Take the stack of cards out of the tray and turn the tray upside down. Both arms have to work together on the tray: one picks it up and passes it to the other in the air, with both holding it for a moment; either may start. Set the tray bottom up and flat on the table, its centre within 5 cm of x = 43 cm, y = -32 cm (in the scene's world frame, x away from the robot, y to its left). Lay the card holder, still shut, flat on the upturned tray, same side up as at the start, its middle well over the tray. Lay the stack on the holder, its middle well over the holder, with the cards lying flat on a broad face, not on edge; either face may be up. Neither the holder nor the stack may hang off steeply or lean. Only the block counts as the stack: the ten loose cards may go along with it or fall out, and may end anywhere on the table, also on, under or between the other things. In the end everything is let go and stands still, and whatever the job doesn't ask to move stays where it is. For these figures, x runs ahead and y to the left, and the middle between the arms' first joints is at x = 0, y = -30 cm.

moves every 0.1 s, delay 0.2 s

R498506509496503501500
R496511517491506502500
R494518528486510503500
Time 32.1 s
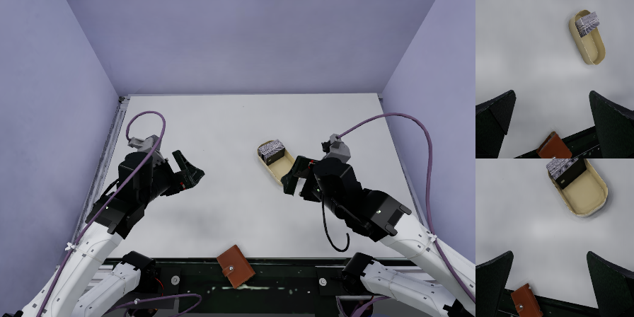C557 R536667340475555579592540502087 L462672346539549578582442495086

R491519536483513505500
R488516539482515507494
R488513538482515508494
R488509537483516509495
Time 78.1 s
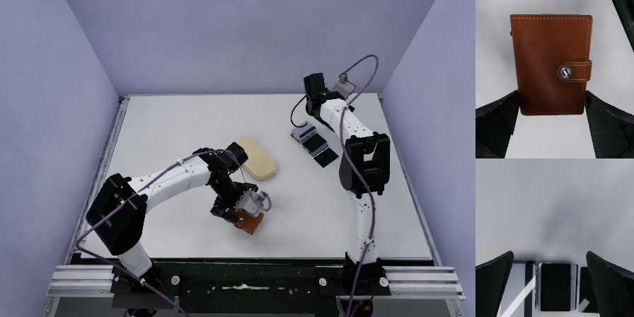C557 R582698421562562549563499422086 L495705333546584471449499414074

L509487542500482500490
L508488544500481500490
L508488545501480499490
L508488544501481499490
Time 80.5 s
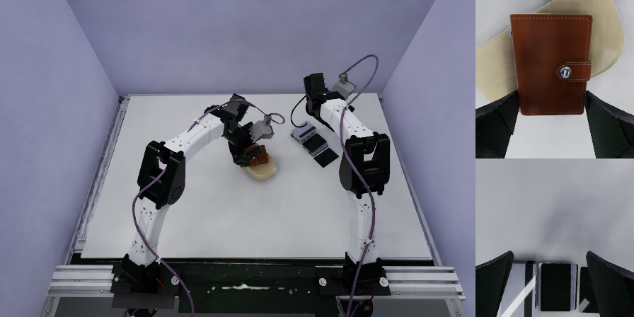C557 R582698421562562549563499422086 L502710386552585507519497402074

L504501506503498499490
L504501506503498499490
L504501505503498499490
L504500505502498499490
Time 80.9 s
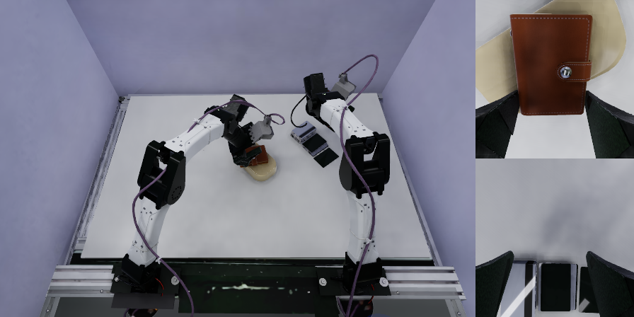C557 R582698421562562549563499422086 L503710386552585508519497402074

L503500505502498499490
L503500504502498499490
L503500504
L503500503
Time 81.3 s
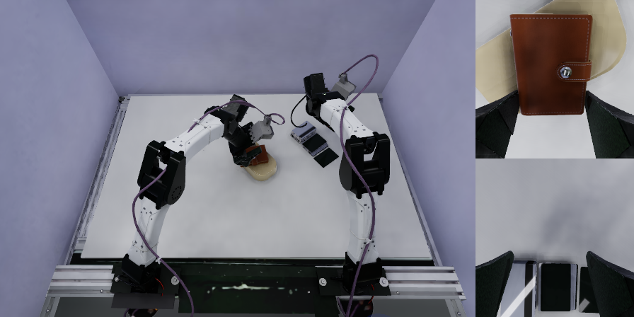C557 R582698421562562549563499422086 L503710387552585508520498402074

L501500502
hold
hold
hold
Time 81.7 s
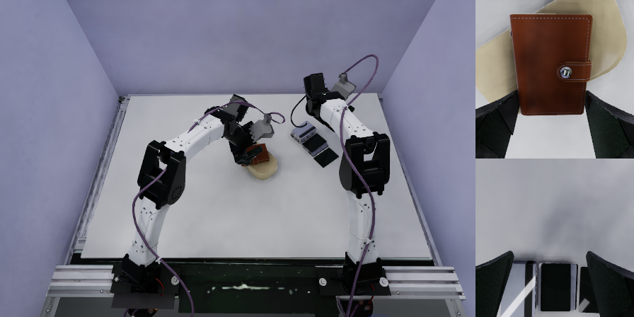C557 R582698421562562549563499422086 L504710388553584510521498402074

hold
L499500500500500501514
L499500500500500501513
L499500500500500501511
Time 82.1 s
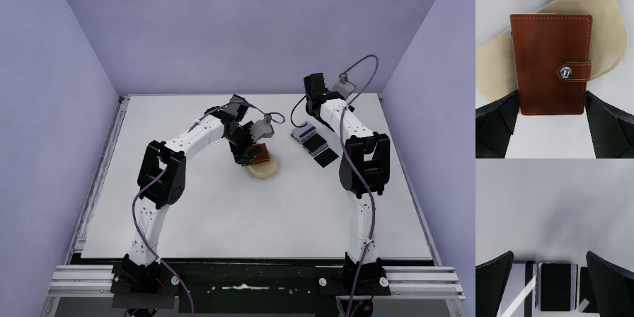C557 R582698421562562549563499422086 L504710388553584510521499402074

hold
L502498498
L502498498
L502498498
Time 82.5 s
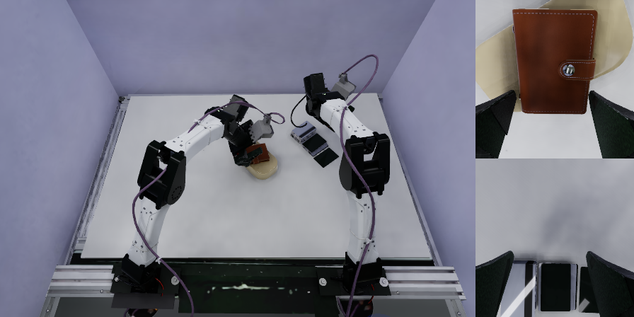C557 R582698421562562549563499422086 L503711388551585512522500403085

L501492498
L500485497
L500476496
L501467496
R491500500 L493459490501501497500
R482499500 L484456483502501498500
R478498499 L481455479502501497500
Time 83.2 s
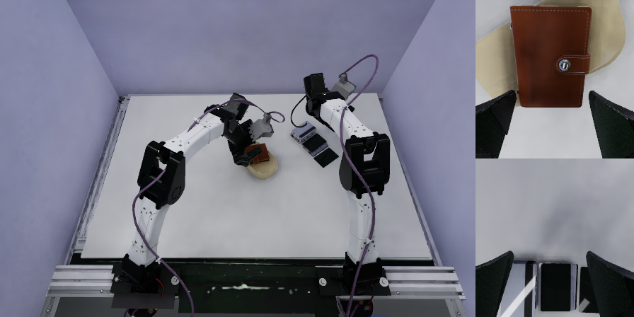C557 R582698421562562549563499422086 L502708387550586510522498403085

R470504498 L474456474502501497500
R468514496497501499500 L469461474502501497500
R469522494496502498500 L465470470
R471528493495503497500 L464476468
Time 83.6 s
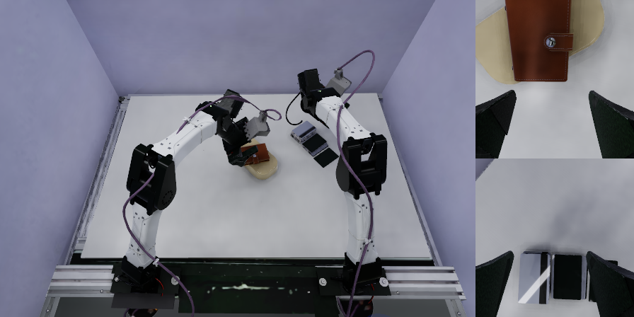C557 R574693422559561553564504424086 L497700382550586510522499402085

R472529493495503496500 L465477467501502497500
R473527494496504496500 L466477467502502497500
R484522494497504496500 L467477468502502496500
R496517493497504496500 L467478468502502496500
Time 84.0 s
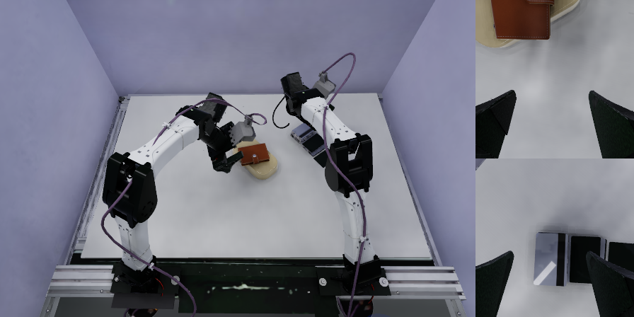C557 R563698422558562553565504424086 L485695373550586510523498403085

R506513493497504496500 L467481468501502497500
R509510495497504496500 L466483466501502497500
R510510495497503495500 L467483465500503498500
R509510495497503495500 L468485466500503498500
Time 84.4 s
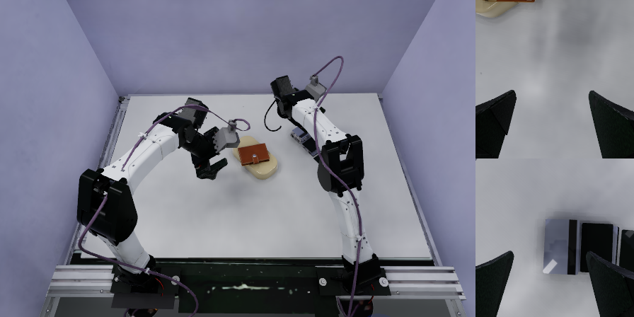C557 R557700422557563553565504424086 L474691364550586511523499403085

R508510496497503496500 L478487474500503498500
R506510497497502497500 L482490476499503497500
R504508498 L485492478499503497500
R502501500 L485493478498502497500
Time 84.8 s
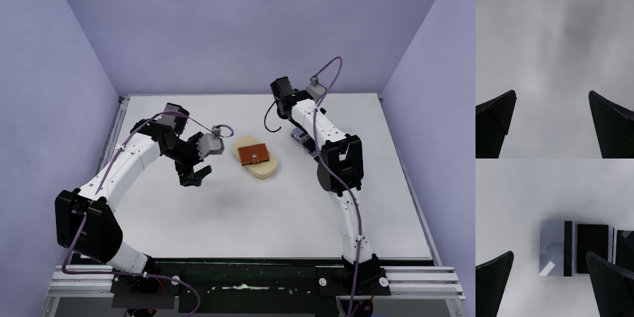C557 R558701421560562550564501423086 L464687357550585513523501403085

R501496501 L487492479499502498500
R500495502 L491491482499502497500
R499495501 L493493483499502497500
R499495501 L493494485498502497500
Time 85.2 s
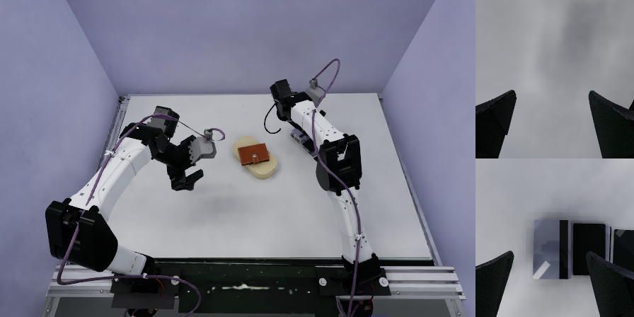C557 R559704420562562548563498422086 L459686353550586512523500403085

R499496501 L494495485498502498500
R499496501 L494494486499502498500
R499496501 L495494486499502497500
R499496501 L496494488499501497500
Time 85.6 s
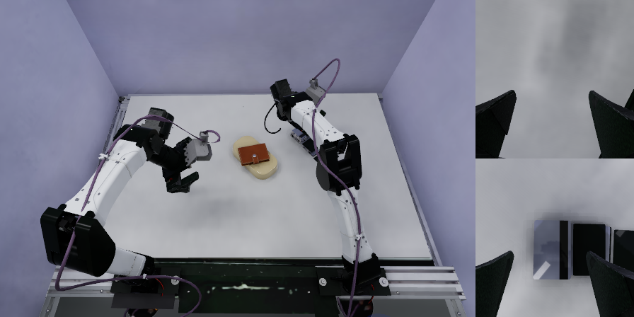C557 R559703420562562548563498422086 L457685351550586511522500403085

R499497501 L499495489499501497500
R499497501 L501497491499501497500
R499497501 L502497491499501497500
R499498500 L502497492499501497500
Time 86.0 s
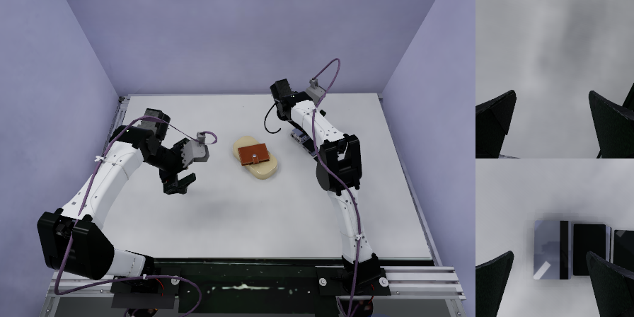C557 R559703421562562549563498422086 L455684350550586512522500403085

R499498500 L502496493499501497500
L502496494
L501498495
L500499497
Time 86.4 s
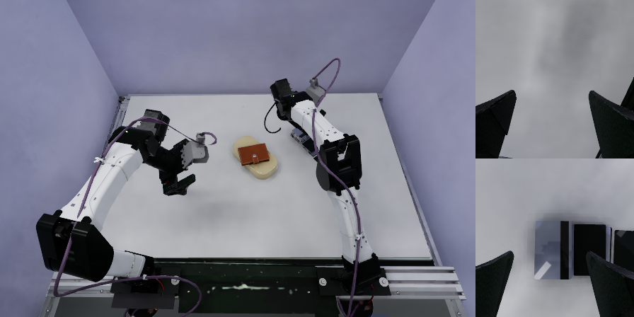C557 R559703421562562549563499422086 L455684349552585511522499402085

hold
hold
hold
hold
